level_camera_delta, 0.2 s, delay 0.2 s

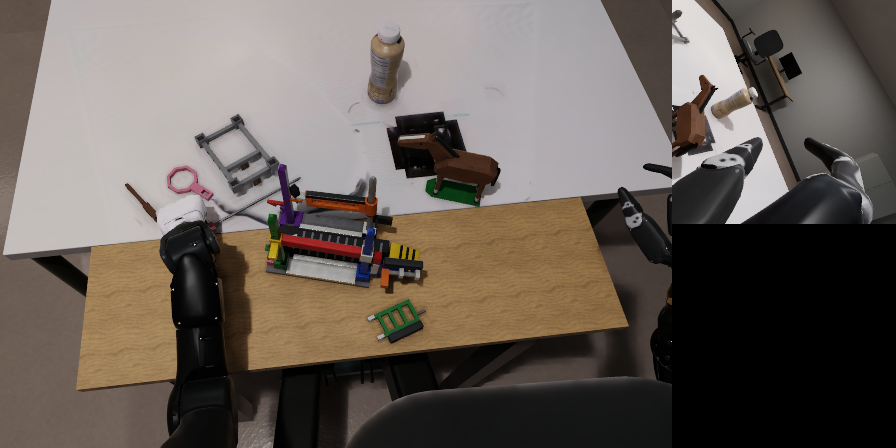R 381 556 339, -59 1 81, 37 -89 28, 35, tips -1 89 172, -2 142 179, -14 100 120, -32 100 120, -50 102 118. L -241 862 422, 18 97 13, -54 -2 84, 10, tips -1 105 161, -4 136 172, 7 102 116, 26 106 115, 44 111 111. Camera 872, 0 90 45, 100 0 0

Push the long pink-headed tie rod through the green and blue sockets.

R500500500500500500505t500500500i500500500r500500500 L502476498500500499490i500500500
